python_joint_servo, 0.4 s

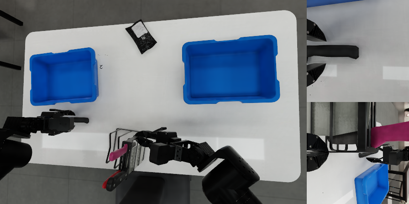R joints -19 -49 54 -97 -23 1 40, 347 -42 101, 8 87 -48, 100 -9 0, 2. L joints -30 51 -58 -97 -27 39 -69, 392 302 15, -1 0 -100, -100 0 1, 44. Camera 450 -200 702, 4 18 -98, 1 -98 -18
right.servo_j([-0.335, -0.851, 0.950, -1.697, -0.401, 0.011, 0.696])
right.gripper.move(0.002)
left.servo_j([-0.530, 0.896, -1.005, -1.699, -0.471, 0.673, -1.212])
left.gripper.move(0.044)

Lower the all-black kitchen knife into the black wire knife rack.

right.gripper.move(0.000)
left.servo_j([-0.533, 0.892, -1.010, -1.699, -0.480, 0.679, -1.216])
left.gripper.move(0.000)
